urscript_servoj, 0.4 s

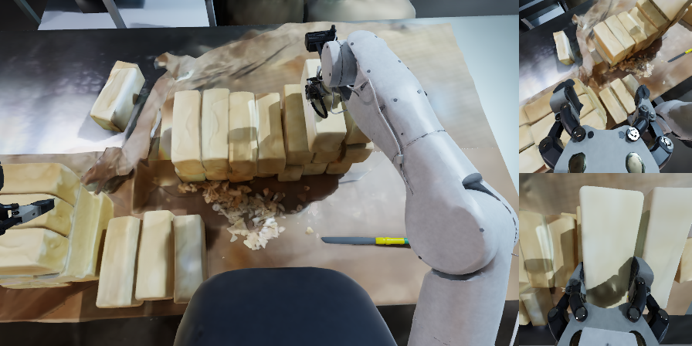R joints 45 -84 -59 -47 59 15 60, 651 -184 302, 45 -1 -89, 8 -100 5, 79. L joints -150 -36 119 -111 -41 -28 -55, 353 381 464, 68 -40 -61, -51 -86 0, 99. Camera 168 1 922, 39 -2 -92, -4 -100 0
servoj([0.7778, -1.4631, -1.0327, -0.8236, 1.0259, 0.2535, 1.0387]) # right
rq_move(87) # right
servoj([-2.6097, -0.6211, 2.0768, -1.9424, -0.7105, -0.4897, -0.9623]) # left
rq_move(46) # left

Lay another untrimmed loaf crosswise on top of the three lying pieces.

servoj([0.8079, -1.4482, -1.0272, -0.8826, 1.0258, 0.2533, 1.0166]) # right
rq_move(98) # right
rq_move(47) # left
